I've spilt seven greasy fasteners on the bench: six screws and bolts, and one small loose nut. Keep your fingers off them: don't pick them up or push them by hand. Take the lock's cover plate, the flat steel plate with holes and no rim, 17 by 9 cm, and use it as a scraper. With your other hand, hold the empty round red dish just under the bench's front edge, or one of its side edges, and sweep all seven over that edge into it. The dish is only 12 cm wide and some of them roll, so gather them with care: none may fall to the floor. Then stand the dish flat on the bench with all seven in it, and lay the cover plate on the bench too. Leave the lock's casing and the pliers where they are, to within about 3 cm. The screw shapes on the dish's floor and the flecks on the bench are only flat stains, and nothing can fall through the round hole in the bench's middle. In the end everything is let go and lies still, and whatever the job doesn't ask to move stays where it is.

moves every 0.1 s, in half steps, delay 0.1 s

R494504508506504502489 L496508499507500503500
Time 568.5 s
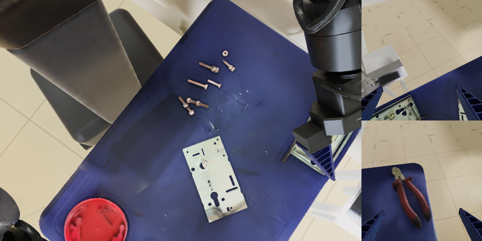C579 R470644197558558443430500428104e390607287 L560611259538556427411500454103e507608353

R485508516512508502489 L488516498513502506500
R476512527519516502484e488498498 L481524495521504509500e561484485
R465520536525522507489e485496496 L475534495530504514500e577476478
R465518543526520509484 L473536496534506512500
R466516542526520506489 L472534493533504514500
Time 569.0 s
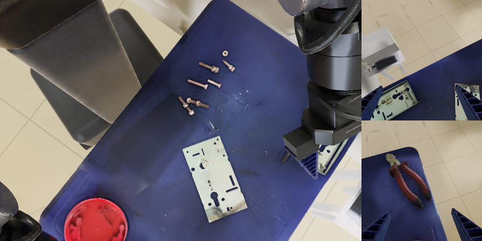C579 R464647204548570447421508439081e389607287 L555617260531572438410501456103e517605348

R463518539526522506484e491498492 L474534494533504514500e555470452
R463520539528522507489e482496481 L474534494533504514500e559464455
R464518538525520507484 L476536498534504512500
R467516540526520506489 L473536496534504515500
R464518541527522504484e488496480 L478536498536504513500e574430462
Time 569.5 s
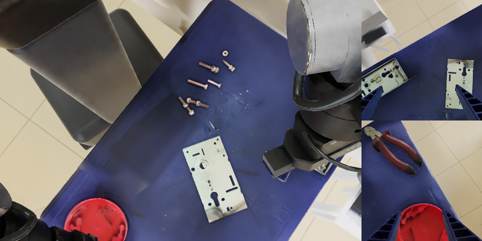C579 R454653214533584458410515459055e389607286 L547627259518591462409500459103e531596336

R466516539527522504489e479494472 L478536498534504512500
R464518538526520509488 L478536498534504512500
R468518536528520507493 L476538498534504515500e514454439
R476518530529522506500e497496469 L477536500534504512500
R481516520526524506500e494494454 L477538500532502511500
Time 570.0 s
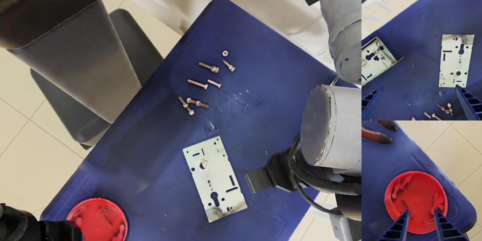C579 R445658225522595476403518483036e388607282 L540637258504600491407500463103e541583324

R486514511522518508500 L464546497525502510500
R491512511523516506500 L463554495518500507500e483486463
R495508506517514504500e499492463 L467546496511500506500e492486475
R495508506516514503500e489490460 L473544496507500501500
R491510508517512504500 L464552494506500502500
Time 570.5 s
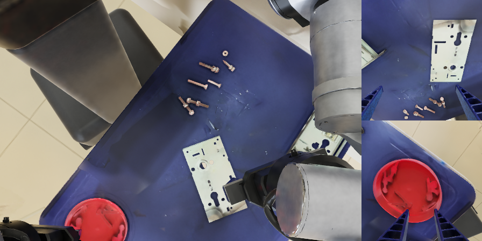C579 R442661228515599492401515503036e389606273 L531648257497600508407500464103e536579313

R492510509519514505500 L455558495506502502500
R495506503510508503500e488490470 L478534498e491494485
R496506505512508502500e482486465 L476534498504500501500e491490482
R492508507515510504500 L478538495506500499500
R495508506515510504500 L468542498
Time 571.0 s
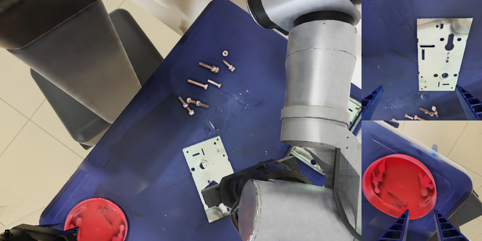C579 R440663230512599504402511514036e387603266 L523660256495599513406500465103e531580308

R496506505510508503500e489488473 L478532495503500503500
R499504504506506502500e478484470 L486522499
R493504502507506503500 L488518498
R495506506512508502500 L490518497503500500500
R495506503512508502500 L490516500e490490484
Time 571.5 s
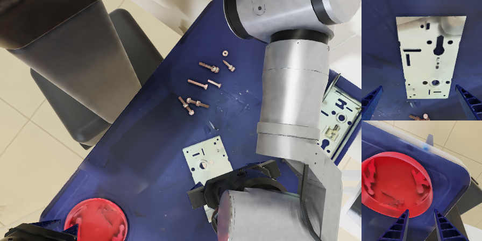C579 R439664232510599512403507522036e385601261 L517667255494599515406499465103e525581304

R499504504509506502500e483482471 L494510498e499488489
R499502504507506503500e476476465 L500510500
R493504502505504504500 L496510499
R497504503504504501500 L494508498
R496504505509506502500 L498504499
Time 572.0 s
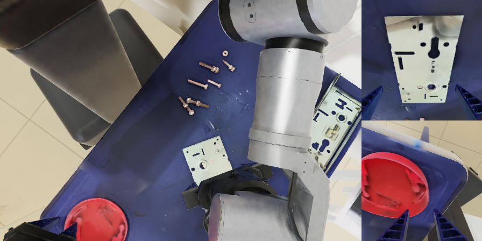C579 R438665233509598519404503528036e383598256 L515670255494599516406499465103e523580302

R495506506513510503500e488480470
R499504504509506502500e486480473
R494504498
hold
hold
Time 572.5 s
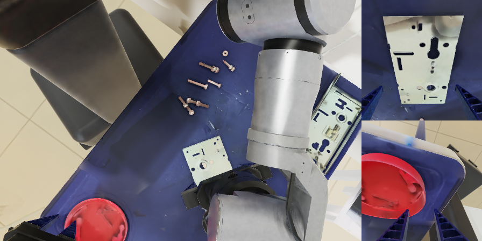C579 R438666233508597524405500532036e382596252 L515670255494599516406500465103e523580302

hold
R500504500500504500500 L498504499
R498508499500508500500 L495508496
R497512500500508500500 L495508496502502501500
R494514501500508500500e479484488 L495508496
R494514501500508500500e476480485 L495508496
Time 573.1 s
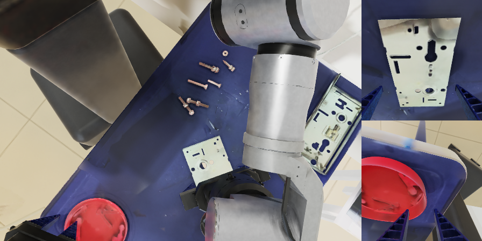C579 R438668233510597524407501536036e381596253 L514671254494598516406500466103e521579300

R490512500500506503500 L497508497
R499510502 L498506499
R497512500 L500506500
R499514502e493492492 L500508500
R499514502e493490492 L500508500
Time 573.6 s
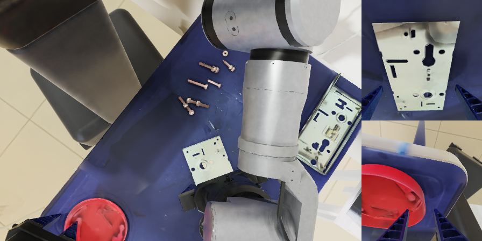C579 R437671233511597524408500540036e379594251 L514673254493598516406499466103e518579299

R497512500 L499506502
R499512502 L500506500
R500512500 L500510500e498492493
R500508500 L500506500e502492494
L509504502
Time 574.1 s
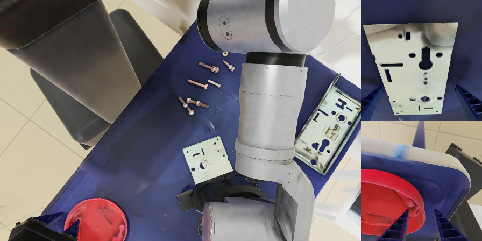C579 R437674233510597524408500540036e379593250 L513675254493598516406499466103e516578298

L503506503
L499508502
Re493492492 L499510502
L500500500
R500500500
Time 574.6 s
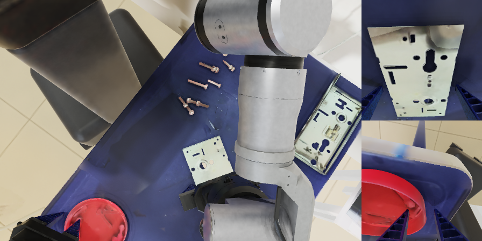C579 R437674233510597524408500540036e378592250 L514676253494598517406499466103e515578297

hold
hold
R500500500500500500464 L500502503500500500460
R500500500500500500464 L500502503500502500460
R502500501500500500479 L500500500500500500460
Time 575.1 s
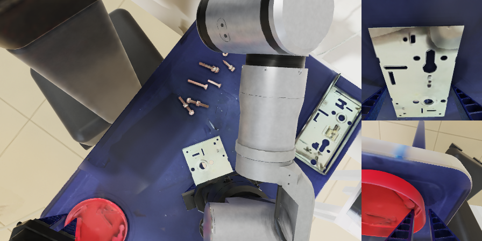C579 R437674233510597523408500540012e378592249 L514676253493598516406499466090e516578297

L502500501500500500460
L502500501500500500460
L500502500500500500460e494498495
Le493498497
hold
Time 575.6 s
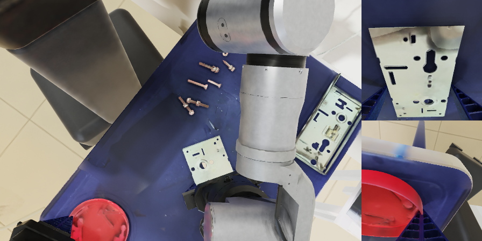C579 R437674233510597523408500540002e378592249 L514676253493598516406499466090e516578297

hold
hold
R497488503500496500499 L502490504
R494478508500490500499 L504482508500498500490
R490468531501490498499 L510476513500490500490
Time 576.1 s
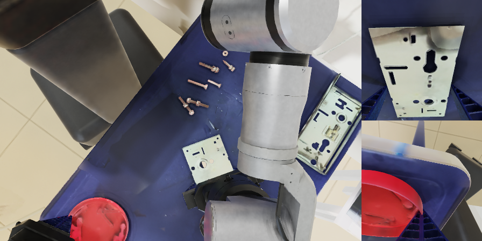C579 R437672234509597524407500538002e377592249 L514675254494598517406500465090e518578298

R486464553501492498499 L509474518500484500490
R486470546500494500499 L509478515500488500490
R488480550 L504484514499486502490
R486486561e459486518 L509486518499478502490
R480490572e457484522 L515486523499476502490
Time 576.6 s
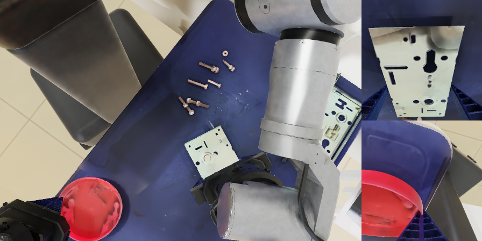C579 R434666245509597524406500534002e371590253 L517670259492598516412501452090e528579305

R488492544 L504490511499488502490
R489498545 L504492511499488502490
R487500557 L509488515497480500490
R482500576 L516486521498476499490
R491500546 L504490511500488500490
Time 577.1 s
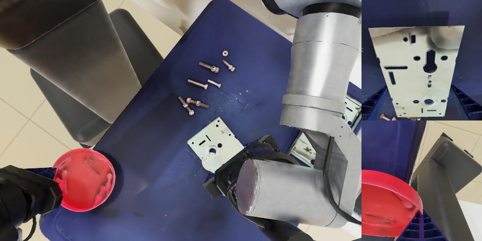C579 R430665260508597524406500533002e363588259 L521668264490599514422501437090e535580313

R491500546 L505492509499488502490
R487500557 L510490516499480502490
R482500576 L516490521498476499490
R489500548 L506492512499486502490
R491502549 L506496512499486502490
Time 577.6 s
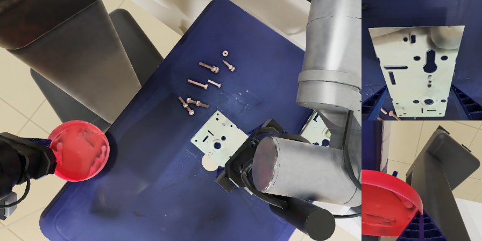C579 R426665274508597524406500533002e358588267 L524666268488599512434501425090e540581320

R489506558 L512496517498480499490
R484506577 L517496524498476499490
R491504546 L508496512499486502490
R493518541 L508498512499486502490
R492536545 L512498517497478500490
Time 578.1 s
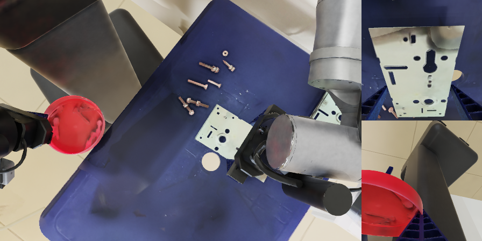C579 R424667287508597524406500533002e355587275 L527665272487599509447501415090e544581327

R485540557 L517498524498478499490
R493552538505500504499 L515498523498478499490
R502566520503500505499 L515498523498474499490
R503566513503500505499 L515498523498476499490
R521554512 L517496524497474500490
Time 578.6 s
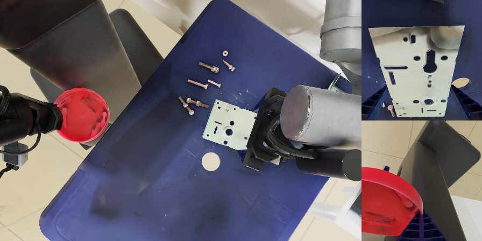C579 R423680295507596525406498533002e357590282 L531666279486599506467501406090e547582336

R535544508 L520496526497472500490
R532528505 L515498520500480500490
R530514498e535524508 L509498515500484500490
R534504499e534522509 L508496512497484500490
R532502498 L510498513498484499490
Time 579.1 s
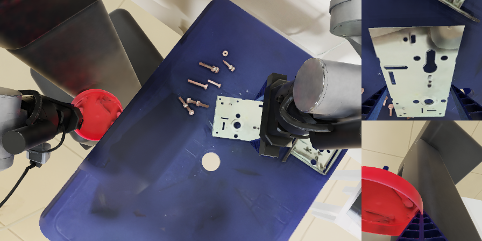C579 R431687297506596527406497533002e365597283 L535665284486599503486501401090e549581344

R524502496 L505498509500488500490
R520502498 L505498507499492502490
R514502499 L505496504497494500490
R511502499 L503496503498494499490
R511502499 L503498503498494499490
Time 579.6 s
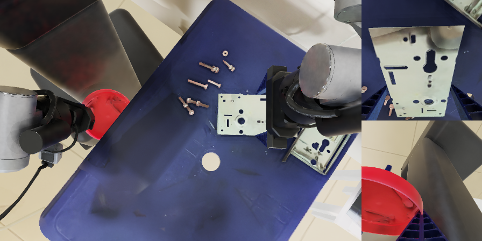C579 R436687297506596527406497533001e370600283 L537665287486599501496501400090e549581349

R514500499 L505498504500494500490
R511500499 L505498504500494500490
R511500499 L503496503
R507502498 L502498501
hold
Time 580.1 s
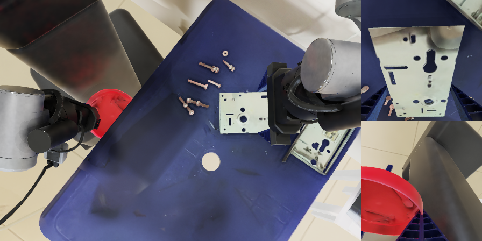C579 R439687297506596527406497533001e372601283 L538665289486599501500501400090e549581350

L500498497
hold
L500498497
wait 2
L498498499497498500490e498504506
L493500497e490514512
L488502498494500501490e479528516
L484502500490498502490e466540529
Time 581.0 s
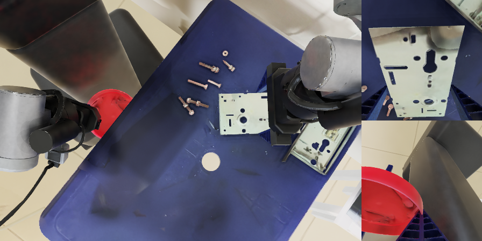C579 R439688297506596527406497533001e373601283 L537665288486599499501499400090e547583352

L492502509490492500490e456546539
L503502518490488497490e445550546
L518502532491482495490e437548552
L533502555496474492490e429544559
L545504581502468491490e424538559
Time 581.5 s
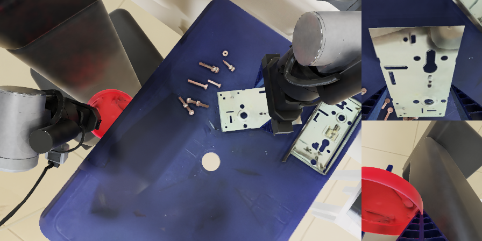C579 R439688297506596527406497533001e373601283 L539666293490599490510491401090e535594363

L551506603506464489490e422530561
L553506622510462488490e424520559
L543504631514466489490e429514553
L533500625515468491490e438508542
L522498600513474493490e451502532
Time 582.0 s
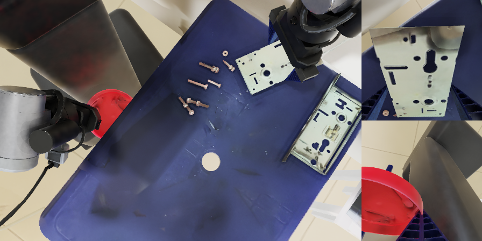C579 R439688297506596527406497533001e373601283 L551667321503600497539496408090e517600376

L512498564509484495490e471500520
L503498525503494497490e487500510
L499500507
hold
hold
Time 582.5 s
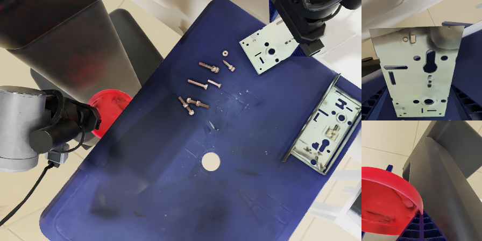C579 R439688297506596527406497533001e373601283 L553667332506600502547499412090e510600381

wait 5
L495502506
L487506513
L475514518
L468518520e491482536
L466518511e499482533
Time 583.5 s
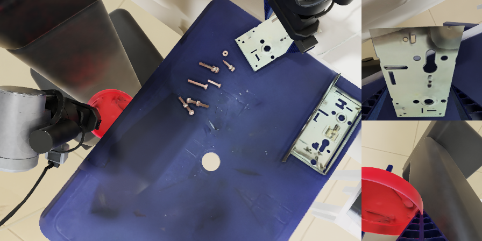C579 R439688297506596527406497533001e373601283 L550669334506600502548499412090e507600383

L471514504502498501490
L465508492500490503490
L459504490500484500490
L455502489500478500490e481502505
L451502491500472503490e482500506
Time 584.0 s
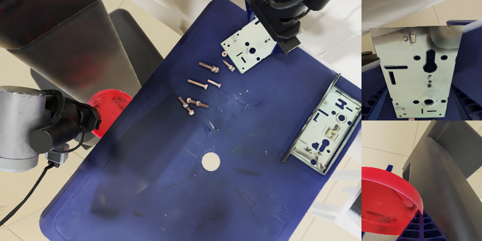C579 R439688297506596527406497533001e373601283 L541671334506600503556499417090e503599386

L452500492500470500490
L452500492500466500490
L453500488500470503490
L457500486499474502490e492498504
L460500476499486502490e513496506
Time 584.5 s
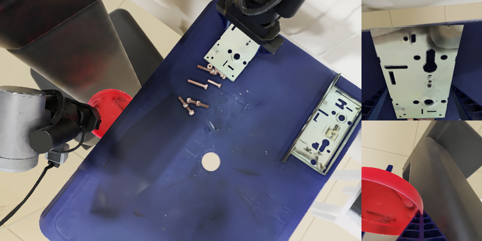C579 R439688297506596527406497533001e373601283 L530671332504600504577499437090e495601385

L467500471502498501490
L472500462
L470500460
L469500462e525506485
L469500462e534504486
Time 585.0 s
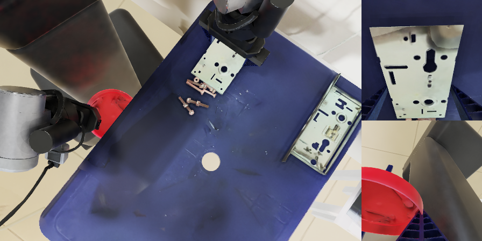C579 R439688297506596527406497533001e373601283 L522671324504600505580500440090e496602382

L473500463
L472500462
L472500465
L475500467e525506479
L482500478e533500488
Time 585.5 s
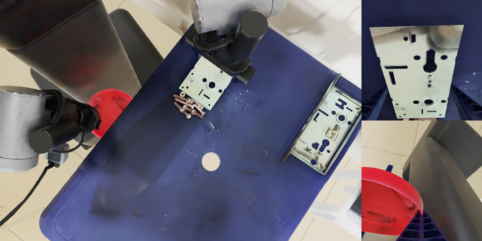C579 R439688297506596527406497533001e373601283 L515671314504600505580500440090e499605376

L488500483
L485502483
L487500484
L490500487e526498493
L493500489e533496494
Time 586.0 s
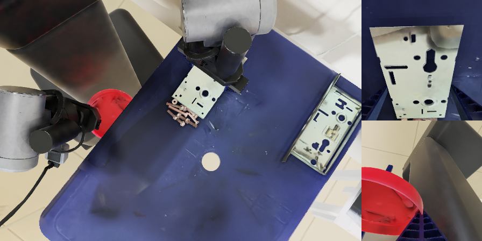C579 R439688297506596527406497533001e373601283 L511671310503600505580500440090e503605372

L498500493
L492500494
L493502492
L492502491e519498492
L497500495e521496496
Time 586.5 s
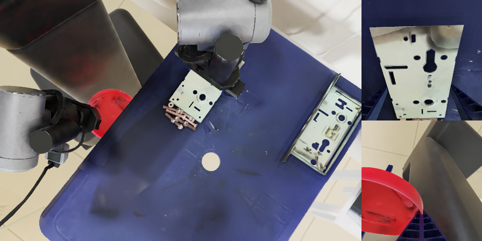C579 R439688297506596527406497533001e373601283 L510671308504600505580500440090e507605371

hold
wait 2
L499500502
L497502503
L490502497
L485500490
